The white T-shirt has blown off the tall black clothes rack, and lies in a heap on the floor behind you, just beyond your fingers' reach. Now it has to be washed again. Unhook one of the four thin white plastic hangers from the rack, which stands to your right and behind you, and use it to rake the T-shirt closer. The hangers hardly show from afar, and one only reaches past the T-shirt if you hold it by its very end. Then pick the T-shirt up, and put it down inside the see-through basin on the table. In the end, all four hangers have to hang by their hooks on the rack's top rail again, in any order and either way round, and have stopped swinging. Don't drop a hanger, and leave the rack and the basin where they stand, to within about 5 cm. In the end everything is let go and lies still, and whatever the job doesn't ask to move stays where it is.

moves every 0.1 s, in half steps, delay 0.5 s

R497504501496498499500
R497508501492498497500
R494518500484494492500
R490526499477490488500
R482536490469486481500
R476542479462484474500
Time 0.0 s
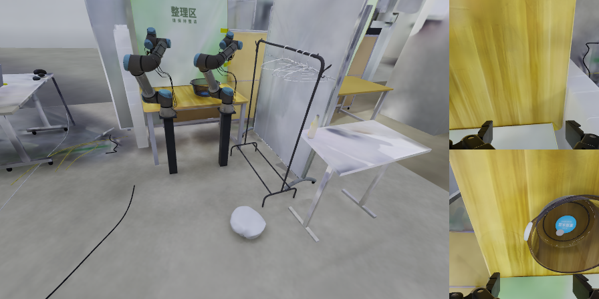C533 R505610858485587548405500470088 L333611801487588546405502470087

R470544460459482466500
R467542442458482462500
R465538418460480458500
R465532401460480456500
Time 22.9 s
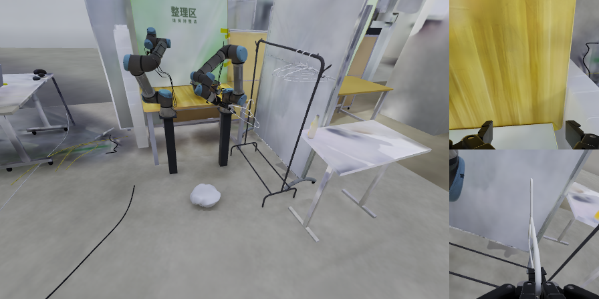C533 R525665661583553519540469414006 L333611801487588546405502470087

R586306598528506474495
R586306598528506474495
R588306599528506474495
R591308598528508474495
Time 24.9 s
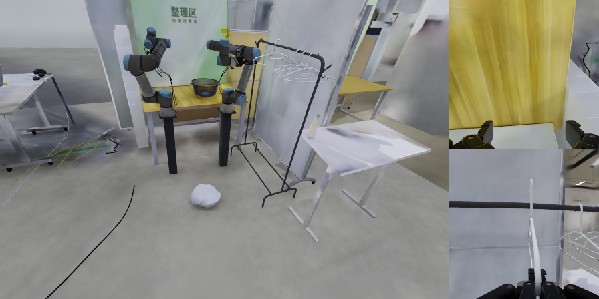C533 R574580705599500511511500401006 L333611801487588546405502470087

hold
R515500501
R529500502
R550500503
R566500504
R578500506
R585500506
R582504508
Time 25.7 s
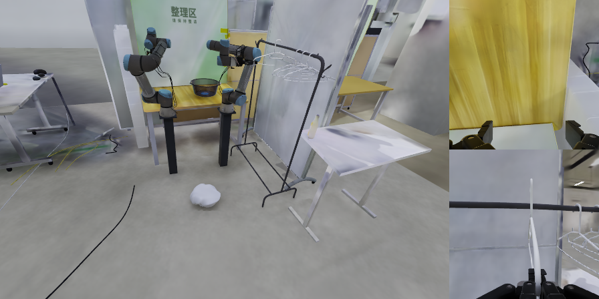C533 R574580704600500510510500400006 L333611801487588546405502470087

R580508507
R561520507
R545530505
R527540503
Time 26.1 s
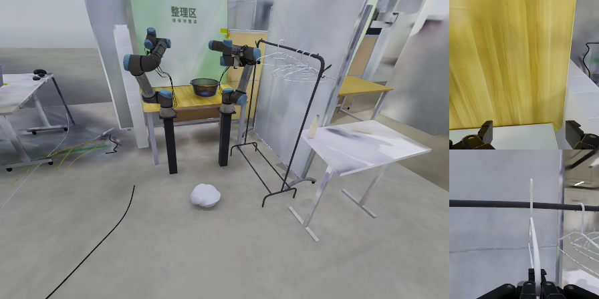C533 R582580705600500510510500400006 L333611801487588546405502470087

R514544503
R508546501
R504548501
R504536501
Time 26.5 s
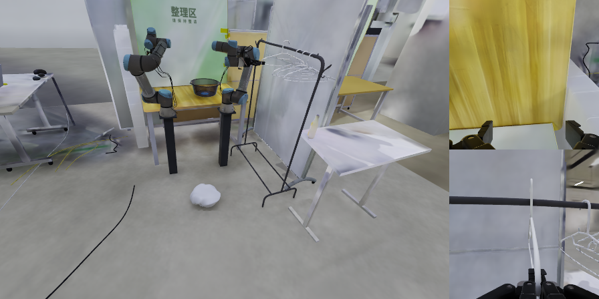C533 R591581705600499510510501400006 L333611801487588546405502470087

R502526501
R502514501
R501508503
R501504503
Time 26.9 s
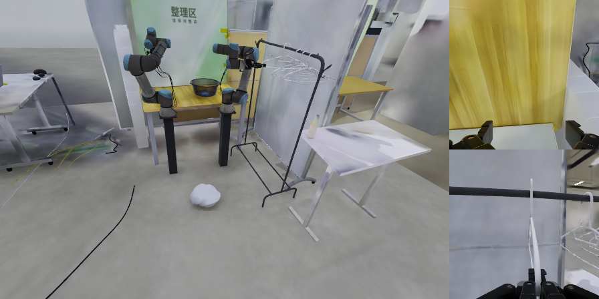C533 R593585705600499510510501400006 L333611801487588546405502470087

hold
hold
hold
hold
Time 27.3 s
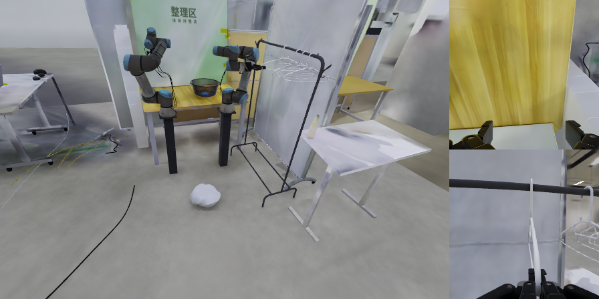C533 R593589705600499510510501400006 L333611801487588546405502470087

hold
R500500500500500500525
R500500500500500500525
R500500500500500500525
R500500500500500500525
R500500500500500500518
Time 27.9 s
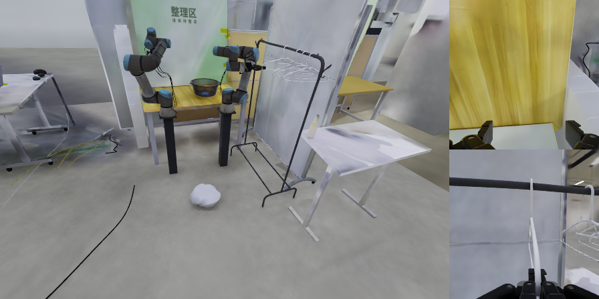C533 R593590706600500510510500400006 L333611801487588546405502470087

hold
hold
hold
hold
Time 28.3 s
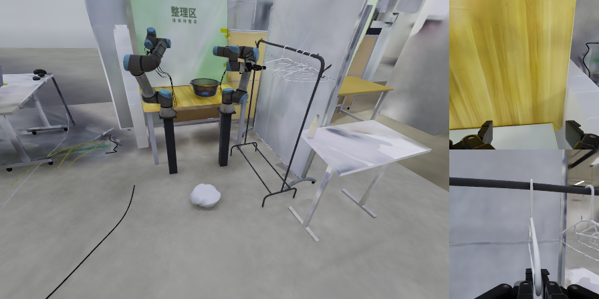C533 R593590706599500510510500401012 L333611801487588546405502470087

R482500498 L492510497496500499482
R463500496 L486520493492500497482
R435498492 L470544483485498495482
R414498491 L454566473479498493490
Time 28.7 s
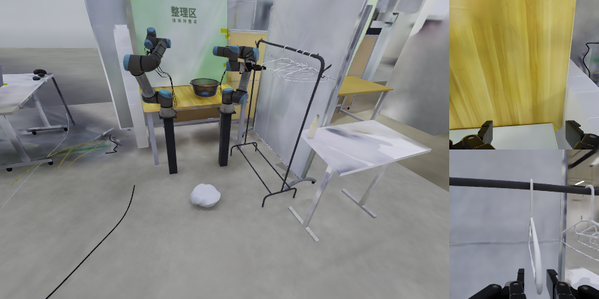C533 R593590706599500510510500401031 L333611801487588546405502470087

R398498489500502500540 L436594452472496488492
R389498491500502500540 L420616434467496484500
R397498491500502500540 L409634411466494482500
R407498493500500500540 L402644391465494479500
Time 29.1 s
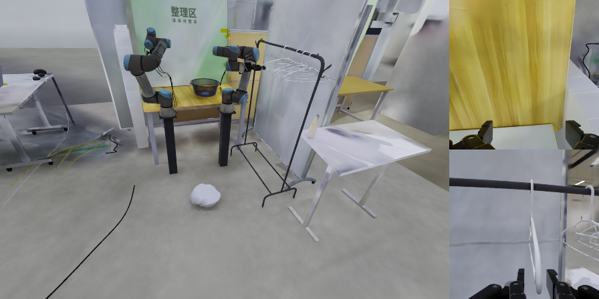C533 R593590706599500510510500401031 L332611801487588545405502470087

R434500496500500500540 L405648373469494481500
R456500497500500500533 L407648359471494479500
R475500498500500500519 L416646347475496481500
R488500498500500500517 L423644339478496479500
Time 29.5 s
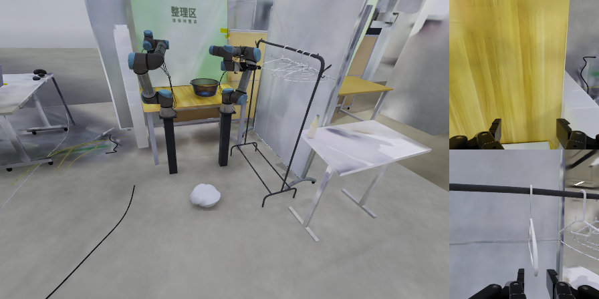C533 R582589705599500510510500401031 L326620797490592537405502468069

R492500497500500500512 L434640333481496481500
R496500499 L440636328483494481500
L450634323487494483500
L457632320490494481500
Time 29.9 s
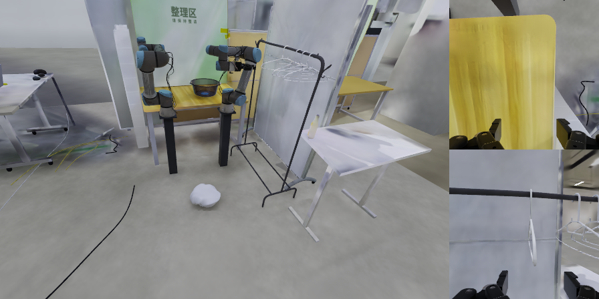C533 R572589704600499510510500400073 L313639782498598522406505465069

L468630315491494482500
L475630313493494483500
L486628311497492484500
L497626310499492485500
